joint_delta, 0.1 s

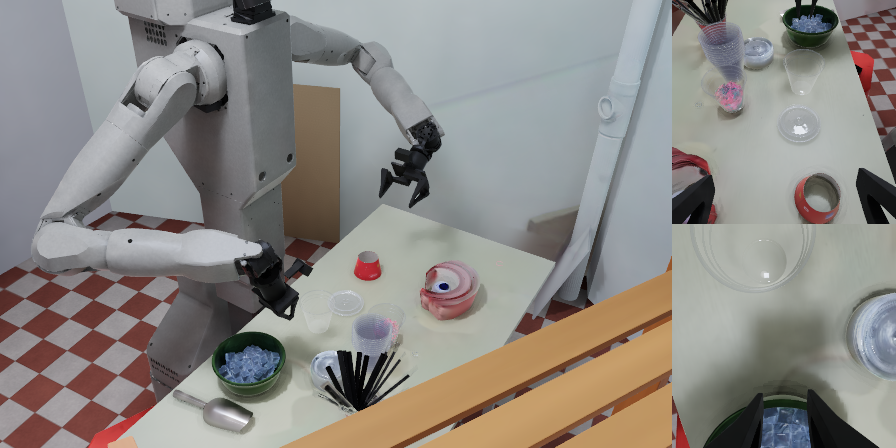R joints 16 -52 9 122 20 -41 72, 356 -265 138, 8 31 -95, 97 -25 0, 27. L joints 8 69 -33 -115 35 8 53, 412 171 255, 0 -86 -51, -100 0 0, 89. Camera 1080 -1144 1175, -45 69 -56, 84 55 0

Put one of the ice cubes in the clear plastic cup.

R659453346475473567475501 L500500500500500500500501
